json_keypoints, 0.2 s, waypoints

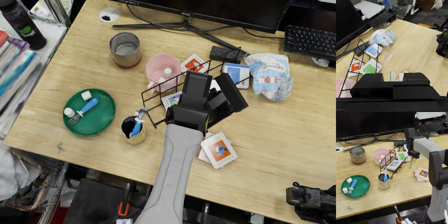R 435 -64 143, 53 -51 -68, -75 -65 -9, 12. Camera 151 -7 753, 40 11 -91, 26 -97 0
{"arm": {"points": [372.0, -2.6, 224.2, 447.5, -53.2, 144.1, 423.1, -74.5, 141.2]}}

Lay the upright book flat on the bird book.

{"arm": {"points": [358.8, -20.0, 218.6, 450.5, -58.5, 150.0, 431.3, -76.1, 139.8]}}
